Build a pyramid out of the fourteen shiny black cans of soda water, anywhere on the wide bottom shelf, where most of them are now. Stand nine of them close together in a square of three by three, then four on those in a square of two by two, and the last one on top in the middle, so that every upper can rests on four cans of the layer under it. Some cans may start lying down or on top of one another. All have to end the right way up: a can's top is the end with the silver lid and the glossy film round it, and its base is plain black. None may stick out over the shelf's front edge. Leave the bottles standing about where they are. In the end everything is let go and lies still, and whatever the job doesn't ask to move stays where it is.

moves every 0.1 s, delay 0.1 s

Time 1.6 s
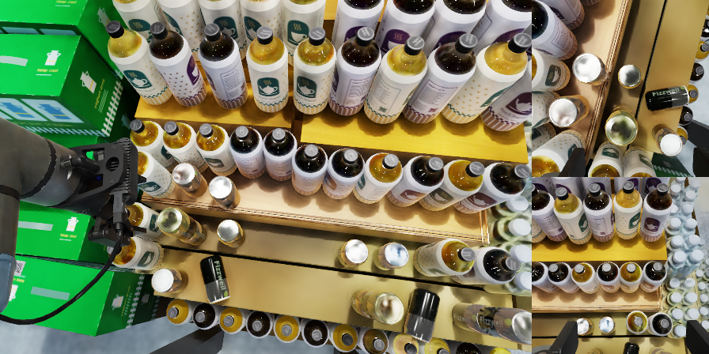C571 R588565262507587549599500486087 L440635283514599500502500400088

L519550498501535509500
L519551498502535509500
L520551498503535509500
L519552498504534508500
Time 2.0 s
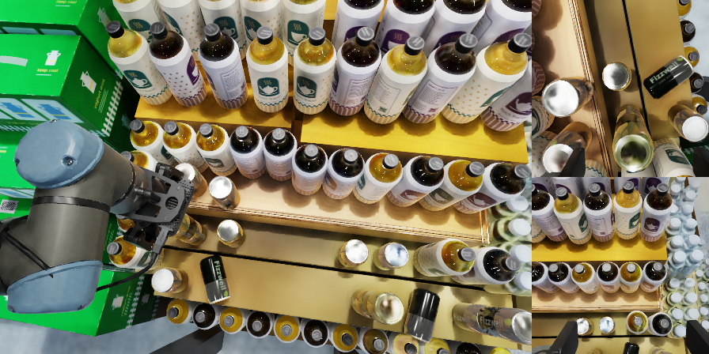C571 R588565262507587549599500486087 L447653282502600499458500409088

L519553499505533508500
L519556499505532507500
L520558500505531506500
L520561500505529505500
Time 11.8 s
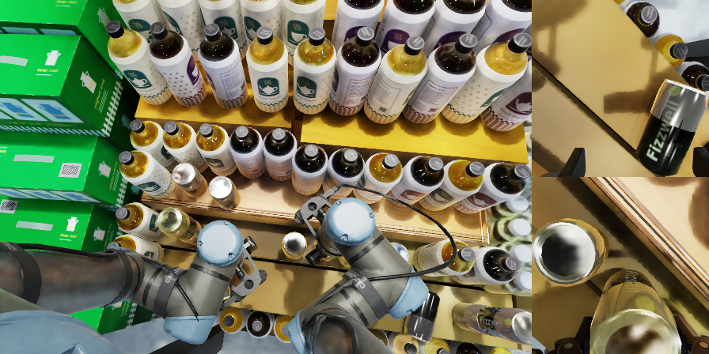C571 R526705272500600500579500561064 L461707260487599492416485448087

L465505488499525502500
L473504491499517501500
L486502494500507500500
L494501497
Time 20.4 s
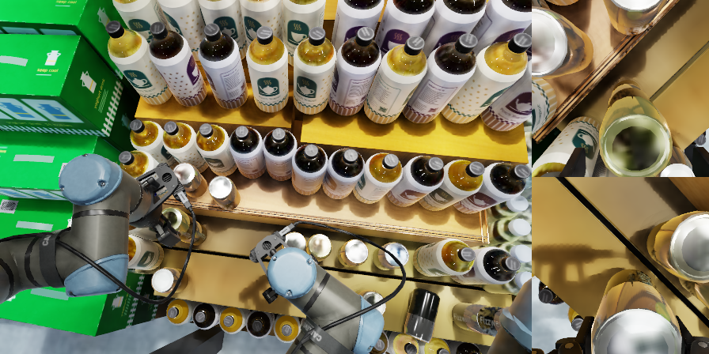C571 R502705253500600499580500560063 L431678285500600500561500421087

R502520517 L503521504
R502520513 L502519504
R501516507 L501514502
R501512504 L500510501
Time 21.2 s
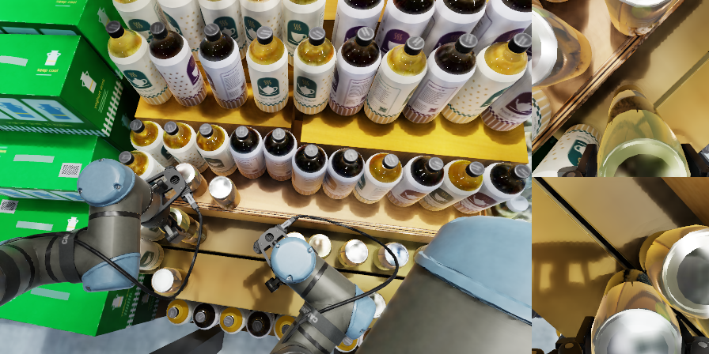C571 R503714258500600499580501560063 L432685286500600500561500421064

R500500501501500500514 L501492500500500500460
R500500501501500500507 L501489501500500500460
R500500501500500500513 L504488501500500500460
R500500500500500500508 L506488501
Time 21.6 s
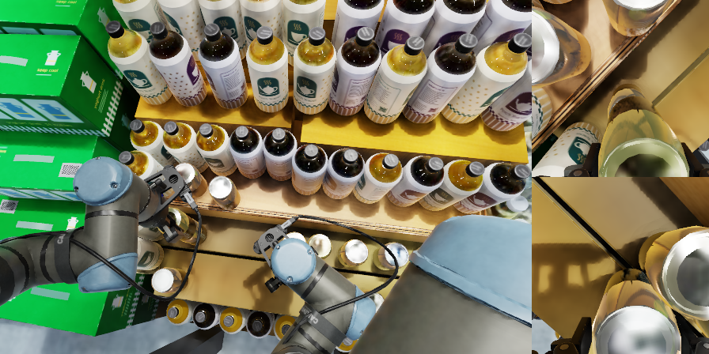C571 R503714258500600500580500560072 L432682286500600500561500421064

R500489500500500500515 L510491499
R500478500500500500512 L511493499
R508469502500501499512 L513497499
R515468504 L513498500
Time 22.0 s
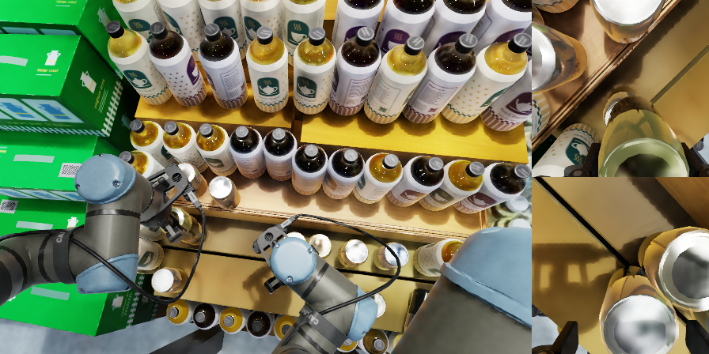C571 R503708258500600500580500560087 L436679285500600500561500421064

R538476509500506500500 L522501498
R555484513500509500500 L529505496
R570496515500513500500 L549515493
R570499517500514500500 L562523491
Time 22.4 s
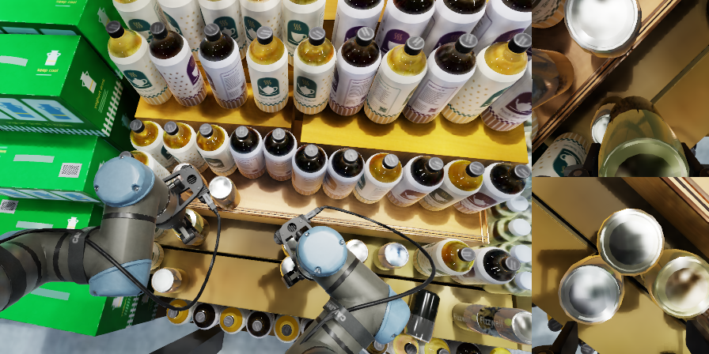C571 R521702262501600500585500552087 L446681284500600500561500421064

R567507516500513500500 L573533489
R563511514500512500500 L571537489
R544515509500507500500 L566542490
R529516506500505500500 L561543490
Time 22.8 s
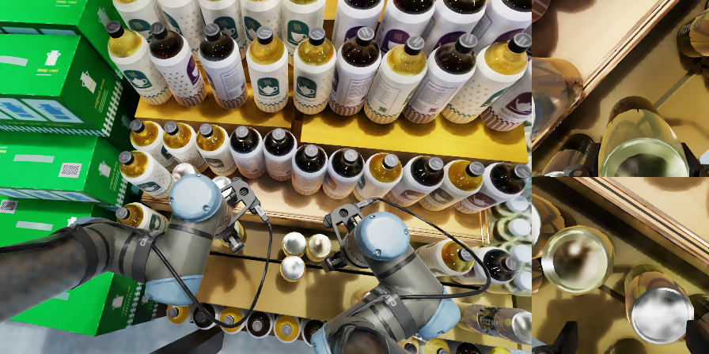C571 R543705267500600500592500539087 L471694280500600500561500421064

R511511503 L543537493
R505505501 L527529496
L510515499
L505507500
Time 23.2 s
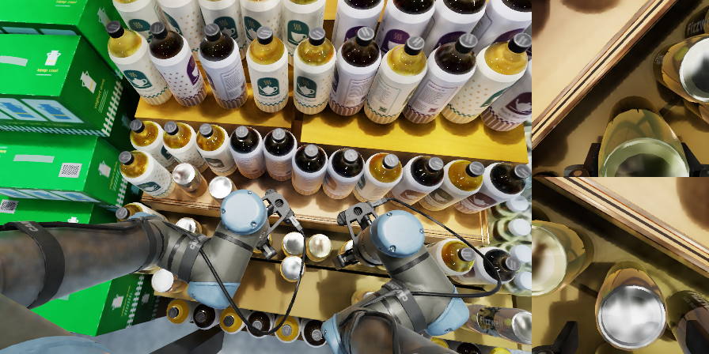C571 R546708268500600500593500537087 L483705278500600500561500421064

hold
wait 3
R500508503 L507508499
R499516505 L514516499
R499521505 L517522498
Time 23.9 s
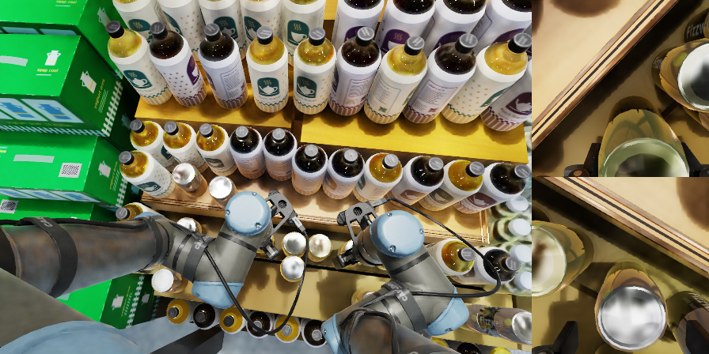C571 R546710268500600500593500537087 L485707278500600500561500421064

R499519503 L513522499
R500513501 L507517499
R500510501 L503513500
R500503500500500500460 L501507500
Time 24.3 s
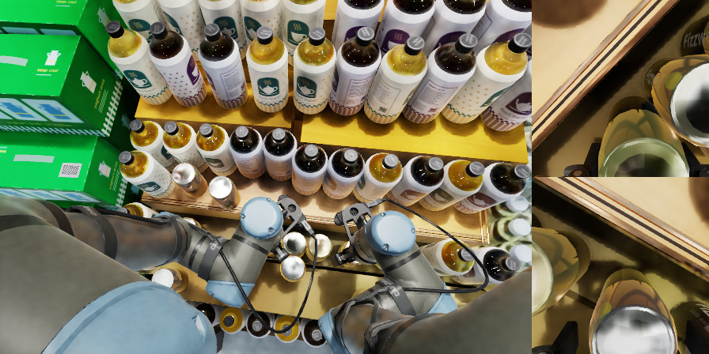C571 R545715269500600500593500537087 L489714278500600500561500421064

R500500501500500500460 L500505500
R500496500500500500460 L500502500
R500495500500500500460 L500501500
R500496500500500500460 L500501500500501500514
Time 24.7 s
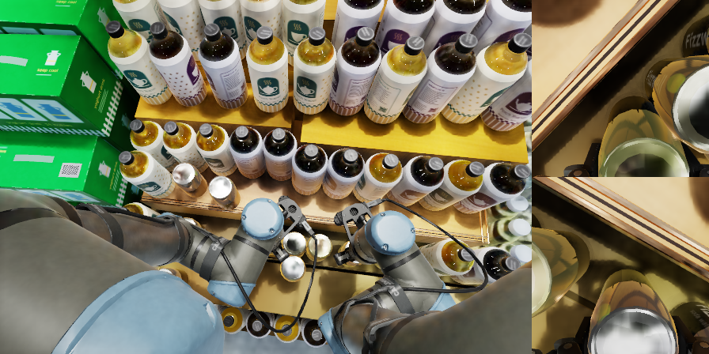C571 R545715269500600500593500537064 L489715278500600500561500421064

R500498500500500500460 L500500500500501500506
R500500500500500500460 L500500499500501500512
L500499499500500500507
R499495500 L500489499500500500516
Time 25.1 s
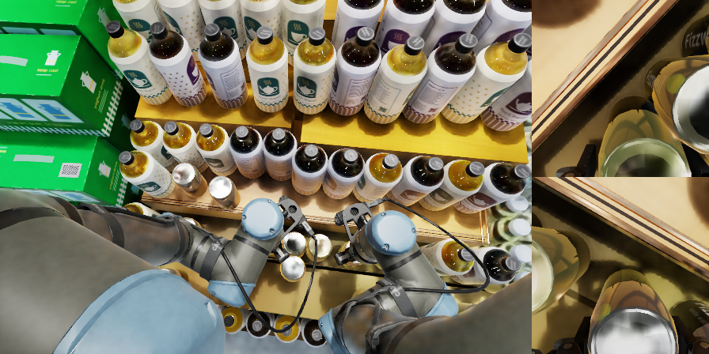C571 R545714269500600500593500537064 L489715278500600500560500420076

R498491498 L499479500500500500512
R496490495500499500490 L499456500500499500511
R495492492500498500490 L498442500
R494494491 L488433511500495500500
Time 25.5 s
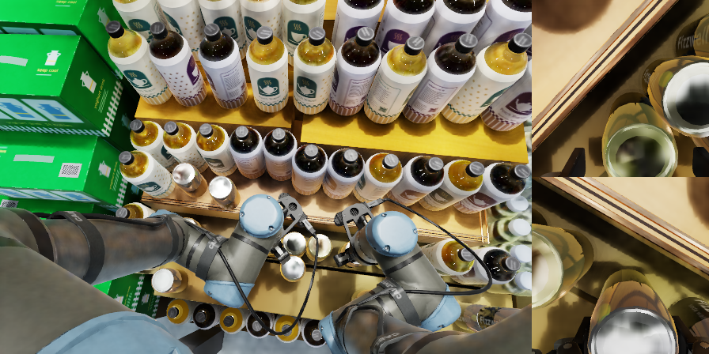C571 R544712267500600500592500538064 L489702278500600500561500421087

R493494490500498500490 L478437520500493500500
R488493484500496500490 L465446533500490500500
R484491477500494500490 L460453538500489500500
R472489463500489500490 L453465545500488500500
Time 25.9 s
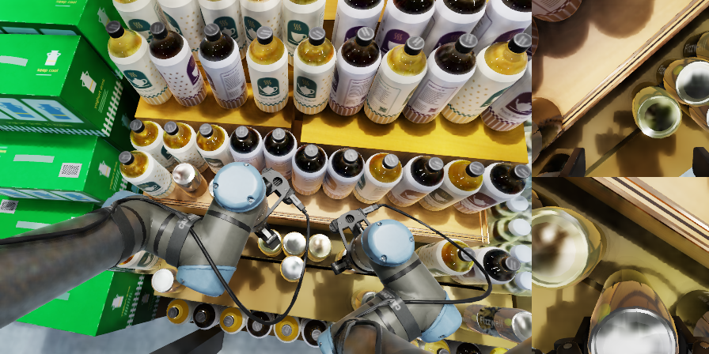C571 R541709262501600500590500543064 L479682287500600500569500428087

R463488453500485501490 L451472547500488500500
R459490456500485501490 L454491544500491500500
R462492467500488500490 L459505539500493500500
R476495494500493500490 L474519524500496500500
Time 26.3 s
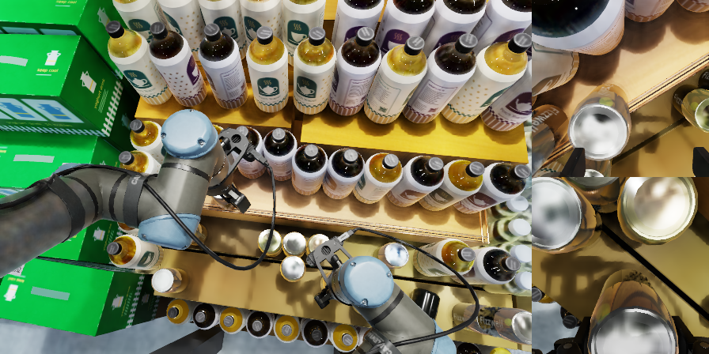C571 R528706247500600500582500557064 L463677303500600500577500437087

R488497511500496500490 L486521513500497500500
R498499516 L497515502
R498500507 L498507499
L499501499
